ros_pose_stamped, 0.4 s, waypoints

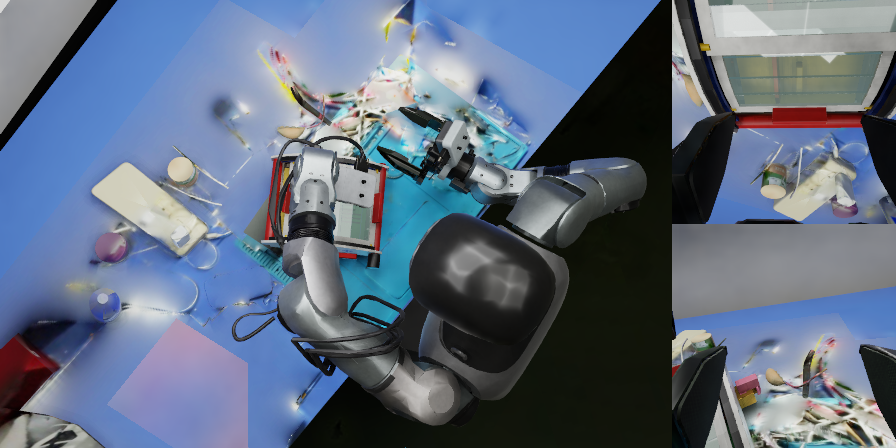R 239 -182 145, 100 7 5, 8 -98 -19, 72. L 297 -28 145, 10 0 -100, -40 92 -4, 70. Camera 130 154 1206, 10 -15 -98, -84 -55 0
right_pose: {position: {x: 0.2393, y: -0.1820, z: 0.1451}, orientation: {x: -0.687, y: 0.043, z: -0.719, w: 0.095}}
right_gripper: {position: 0.0723}
left_pose: {position: {x: 0.2968, y: -0.0275, z: 0.1455}, orientation: {x: -0.204, y: 0.978, z: -0.008, w: 0.049}}
left_gripper: {position: 0.0704}

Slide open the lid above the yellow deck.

right_pose: {position: {x: 0.2393, y: -0.1819, z: 0.1452}, orientation: {x: -0.687, y: 0.042, z: -0.719, w: 0.095}}
right_gripper: {position: 0.0724}
left_pose: {position: {x: 0.3196, y: -0.0140, z: 0.1378}, orientation: {x: -0.204, y: 0.978, z: -0.012, w: 0.040}}
left_gripper: {position: 0.0716}
